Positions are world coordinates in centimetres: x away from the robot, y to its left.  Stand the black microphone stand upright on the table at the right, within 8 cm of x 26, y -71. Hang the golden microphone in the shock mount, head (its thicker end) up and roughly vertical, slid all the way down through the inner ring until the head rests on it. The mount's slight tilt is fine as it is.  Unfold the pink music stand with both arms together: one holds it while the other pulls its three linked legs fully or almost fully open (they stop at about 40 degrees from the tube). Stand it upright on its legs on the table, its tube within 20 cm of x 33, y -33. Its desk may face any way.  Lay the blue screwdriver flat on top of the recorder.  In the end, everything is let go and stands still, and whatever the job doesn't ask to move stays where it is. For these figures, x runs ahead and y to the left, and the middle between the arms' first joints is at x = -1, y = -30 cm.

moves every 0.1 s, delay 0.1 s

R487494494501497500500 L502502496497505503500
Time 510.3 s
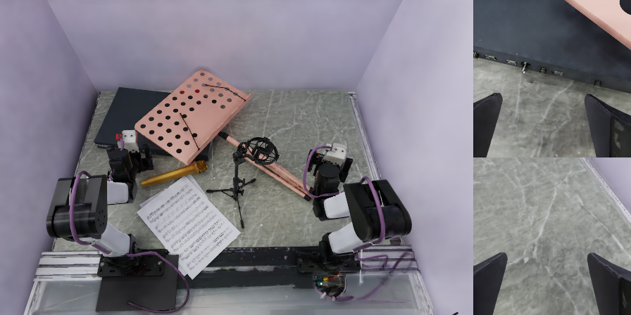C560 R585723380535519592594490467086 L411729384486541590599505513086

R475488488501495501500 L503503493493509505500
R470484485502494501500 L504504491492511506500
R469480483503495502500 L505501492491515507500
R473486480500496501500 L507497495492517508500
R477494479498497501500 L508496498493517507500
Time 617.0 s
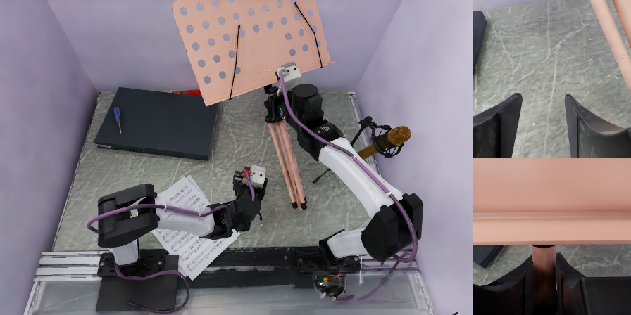C560 R525666396458526587590499543018 L516701354522510597597503477044

R508419507531510515490
R508420507531510515490
R508421506529508515490
R508422505528508514490
R507424504527507514490
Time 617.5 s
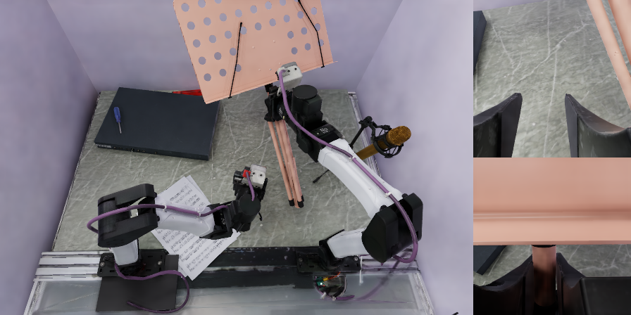C560 R525665397461522589591498541018 L516701354522510597597503477044

R507426504527507513490
R506427503526506513490
R506427503526506513490
R506427503526506514490
R506427503526506514490
R506427503526506513490
R506427503526506513490
R506427503526506513490
R500500500500500500490
hold
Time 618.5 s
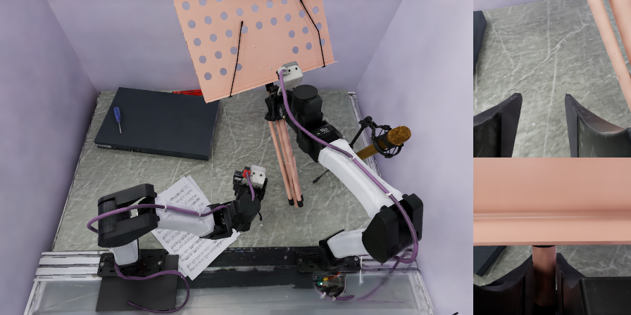C560 R526665397462522590592498540018 L516701354522510597597503477044

hold
R499489504505501502490
R497477508510501505490
R497469511513502506490
R497467512514502507490
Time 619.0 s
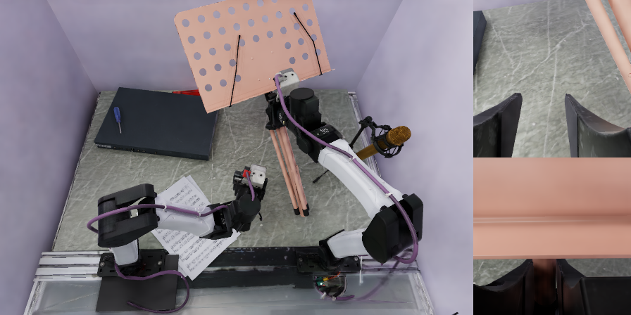C560 R527672394462535586591497542018 L516701354522510597597503477044

R497467512514502507490
R498463512515503507490
R499459512517504507490
R501454512520505508490
R503449512522507508490
R505442512525508509490
R506435512528510510490
R508428512530510511490
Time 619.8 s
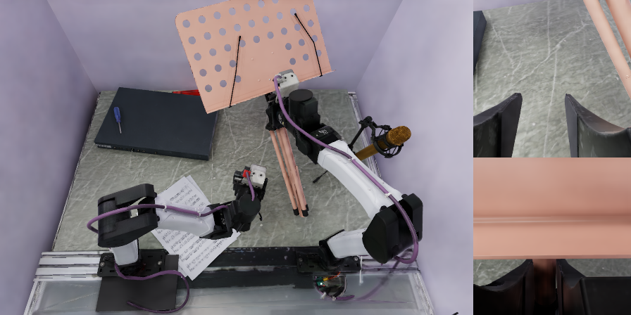C560 R527673394464533587592496539018 L516701354522510597597503477044

R509423512532511512490
R508427511529509511490
R509428510529510511490
R509430509529510511490
R510431508530511511490
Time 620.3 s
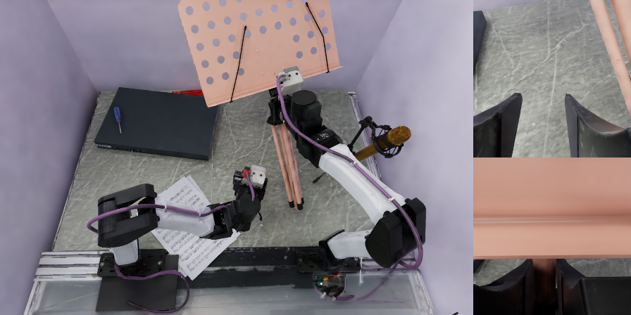C560 R528665395469521593594493533018 L516701354522510597597503477044

R511430507530511511490
R512427506531512512490
R513424504531512513490
R514422503532512513490
R513428502529510513490
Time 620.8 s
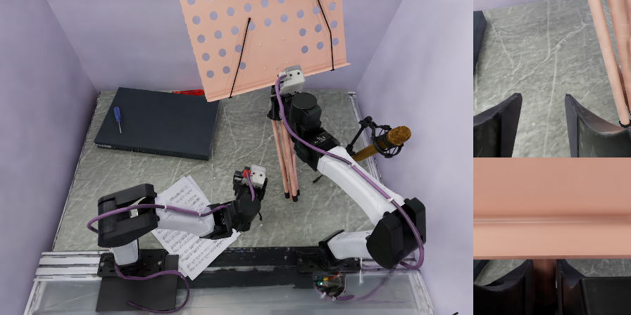C560 R529659397475508597596489525018 L516701354522510597597503477044

R515429500529510513490
R515430499529511513490
R516430497529511513490
R515429496529511513490
R515429496530511513490
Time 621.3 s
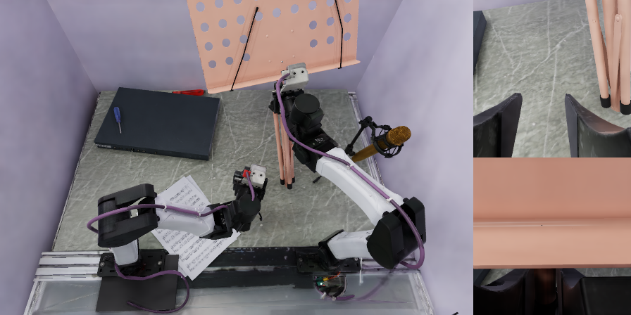C560 R531651399482494598598488517018 L516701354522510597597503477044

R516431495530511514490
R516433495529511513490
R516437495529511513490
R515442496527510512490
R514445497527510512490
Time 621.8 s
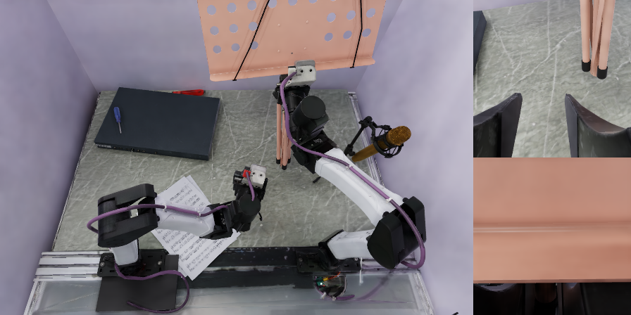C560 R536637399494473596600492504018 L516701354522510597597503477044

R511449497526510511490
R510451497526510510490
R510450495525509509490
R510448494525508509490
R511446492525508509490
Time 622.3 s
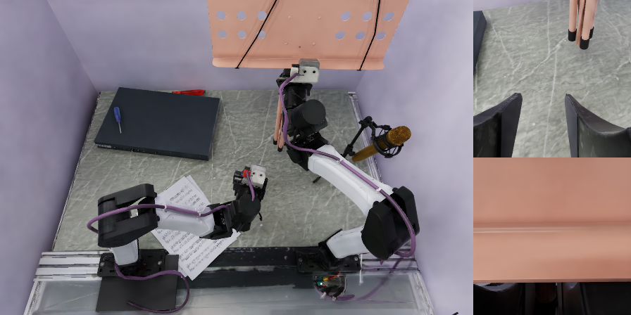C560 R538630400505458591600495492018 L516701354522510597597503477044

R509448491523505509490
R506453489520503508490
R504459489517500507490
R502464490514499506490
R499469493512498505490
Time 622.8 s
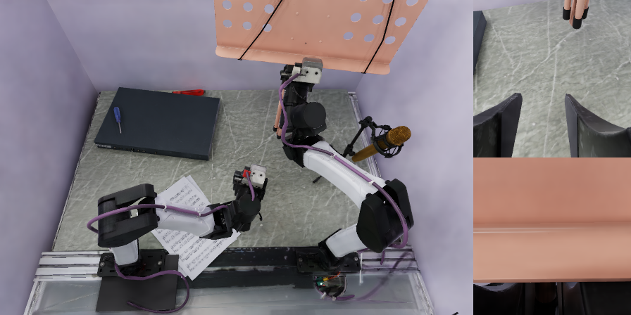C560 R541624400513449585599501486018 L516701354522510597597503477044

R497473495511498503490
R497474495510498503490
R496474495510498503490
R496475496510498502490
R496475496510498502490
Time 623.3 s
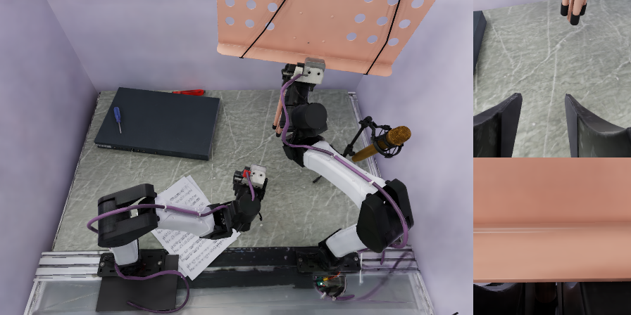C560 R542623399514448584599502485018 L516701354522510597597503477044

R495475496510497502490
R495475496510497502490
R494476496509497502490
R494476496509497502490
R494476497506497503490 L507499506501499500500
R494477498503497505490 L515498512502497500500
R493478498500496506490 L522497518503496500500
R493480499497496506490 L525499522503495500500
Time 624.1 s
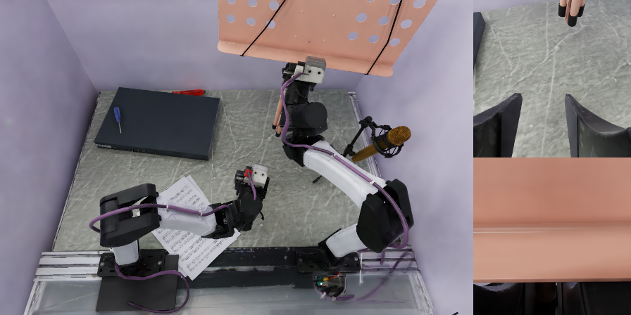C560 R542622399516450585599504483018 L520700355522509597597502477044

R493482499499495505490 L521501523503495501500
R495482497501496503490 L518500525504494500500
R496479495504496503490 L518501526504494500500
R497474493506496503490 L519503526504494500500
R498471492508496504490 L512503520503495500500
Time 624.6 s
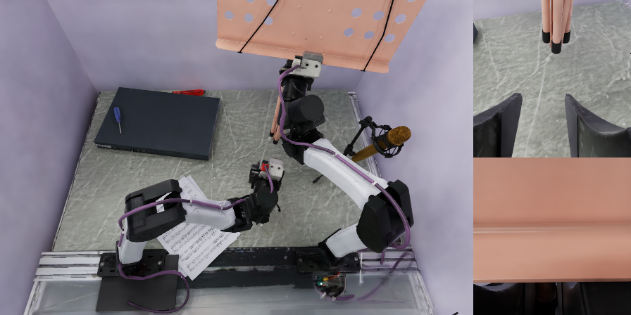C560 R541626401516458589599502483018 L529701362518505598598503482044

R498468491509496505490 L509503519503495500500
R499467490510496506490 L507502518503495500500
R499466490511496506490 L509501520503495499500
R499466490511496506490 L506502517502496500500
R499466490511495506490 L504503515501496500500
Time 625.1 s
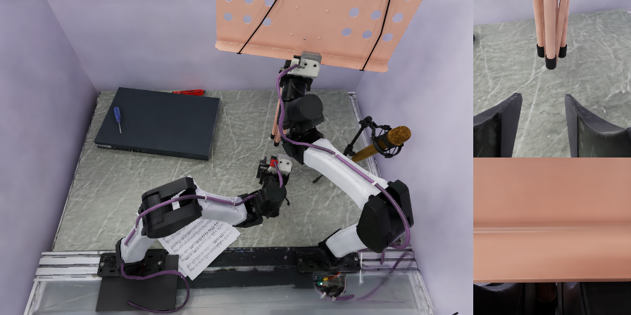C560 R541626401516459590599501483018 L534702367515503599599503485044

R499465490511496506490 L503501513501496500500
R498466490511495506490 L505501513502496500500
R499465490511496506490 L504503514502496500500
R499465490511496506490 L503505515502496501500
R499466490511496506490 L503504515501497501500
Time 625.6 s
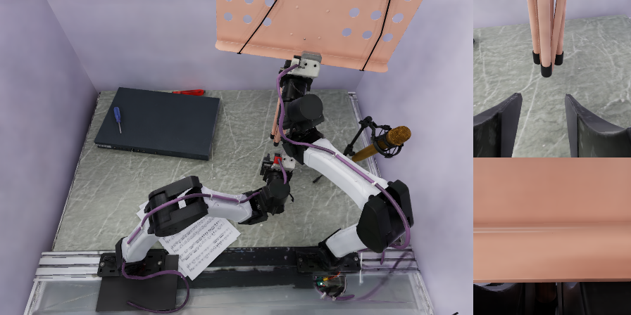C560 R541626401516459590599501483018 L536702370512501599599503488044

R499465490511496506490 L501502513
R499466490511496506490 L500501510
R499466490511496506490 L499503507
R499465490511496506490 L499504506
R499466490511496506490 L499504506
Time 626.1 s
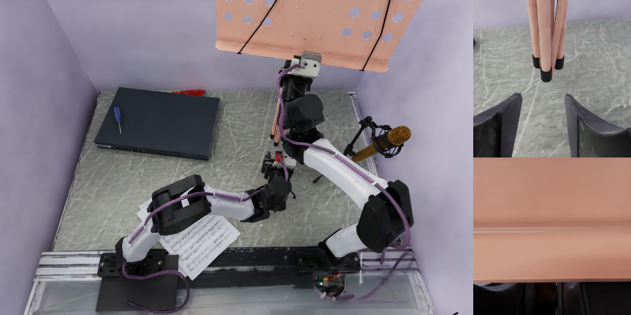C560 R541626401516459590599501483018 L536701371511500599599502489044

R499465490511496506490 L499504506
R499466490511496506490 L499504506
R499465490511496506490 L499504506
R499465490511496506490 L499503504
R499465490511496506490 L499502502
R499466490511496506490
R499466490511496506490
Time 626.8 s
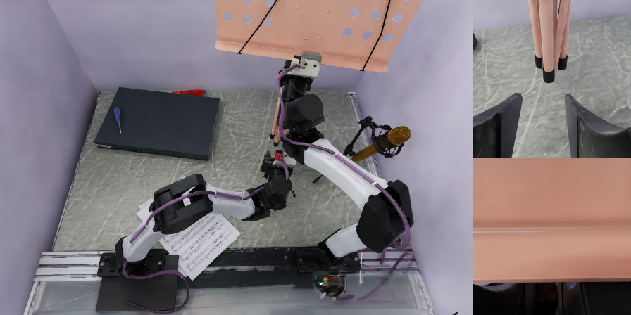C560 R541626401516459590599501483018 L536703373509501600599504491044

R499467490510496505490
R498472491509496505490
R498474491509496504490
R498474491509496504490
R499474491509496504490
R499474492509496504490
R499474492509496504490 L501500510500502500500
R499474491509496504490 L502502521500504501500
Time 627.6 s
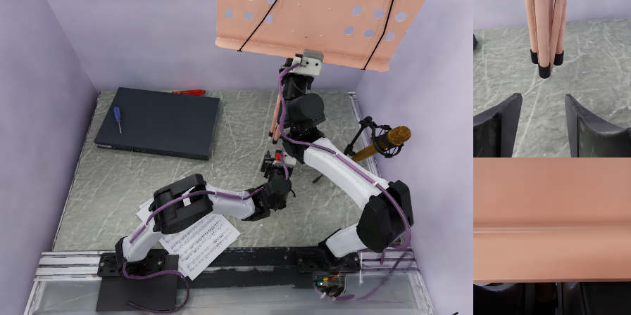C560 R540624401516458589599503483018 L536702373509500600599503491044

R499474491509496504490 L503503531500506502500
R499474492509496504490 L505504536500507502500
R499474491509496504490 L509504534499507503500
R499474491509496504490 L513504531499507503500
R499474491509496504490 L514504523499506503500
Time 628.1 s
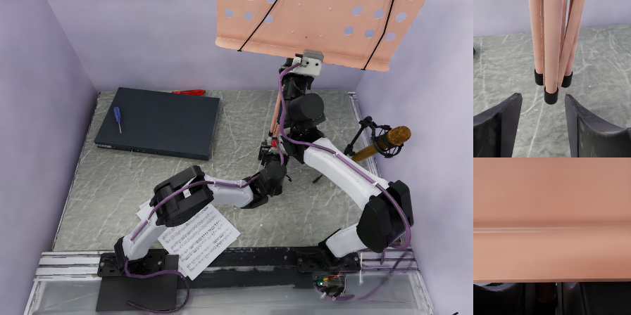C560 R540624401516458589599503484018 L535702387510499599599502490044

R499474492509496504490 L512506517499506504500
R499474492509496504490 L509508509498505504500
R499475492508497503490 L507507503498504504500
R499476492508497503490 L506505500498504503460
R499478492508497503490 L505504499499503503460
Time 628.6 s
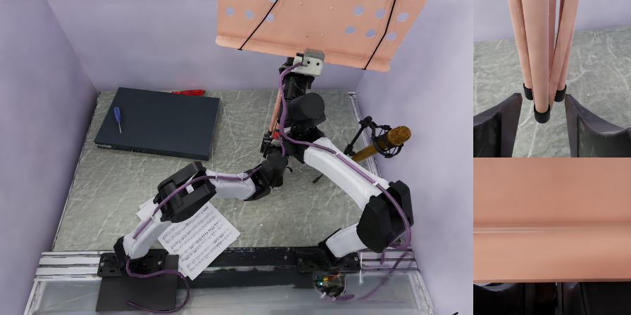C560 R541623401516457589599504484018 L537703391513500599599503487033

R499479493507497502490 L505504499499503502468
R499479493507497502490 L505504499499503502489
R499479493507497502490 L505504499499503502489
R499479493507497502490 L505504499499503502489
R499479493507497502490 L504510491494504503490
R498480493507497502490 L504516483490504504490
R499480493507497502490 L503522472485505505490
R499480493507497503490 L499527464481504506490
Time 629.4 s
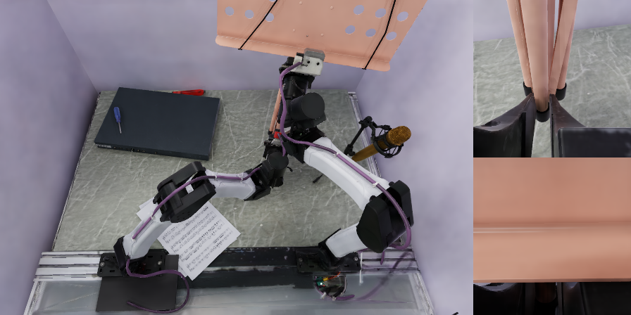C560 R540623401516458589599503484018 L537703390513503599599503487013

R500479493508497503490 L497531453477505508490
R500478492508497503490 L495534445474505509490
R500477492509497504490 L493538439472506510490
R500477492509497504490 L491541436470506510490
R500477492509496505490 L492539446475506510490
